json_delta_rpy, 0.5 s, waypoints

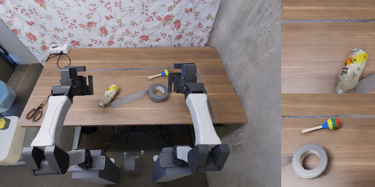R 329 -254 227, 73 0 -68, 0 -100 -1, 73. L 337 251 213, 72 -1 -70, -1 -100 0, 74. Camera -139 -34 899, 55 -3 -84, -4 -100 1

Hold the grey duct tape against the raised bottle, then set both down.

{"right": {"position": {"x": 38.0, "y": 2.7, "z": -37.8}, "rotation": {"roll": -1.4, "pitch": 8.9, "yaw": 10.2}}, "left": {"position": {"x": 14.9, "y": -16.7, "z": -32.7}, "rotation": {"roll": -1.3, "pitch": 6.0, "yaw": -12.2}}}
